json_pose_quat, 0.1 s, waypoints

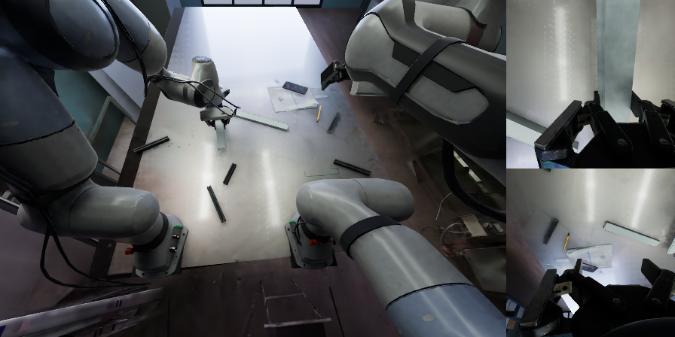R 354 -335 384, 46 3 -89, -1 100 3, 88. L 518 90 43, 0 -4 -100, -13 99 -4, 46. Camera -108 -42 704, 49 -5 -87, -4 -100 3
{"right": {"position": [0.354, -0.335, 0.384], "rotation": [0.239, 0.001, 0.971, 0.016], "gripper": 0.088}, "left": {"position": [0.518, 0.090, 0.043], "rotation": [0.001, -0.063, 0.998, -0.018], "gripper": 0.046}}

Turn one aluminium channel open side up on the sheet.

{"right": {"position": [0.403, -0.289, 0.363], "rotation": [0.208, -0.001, 0.967, 0.146]}, "left": {"position": [0.491, 0.081, 0.139], "rotation": [-0.002, -0.045, 0.993, -0.113], "gripper": 0.005}}
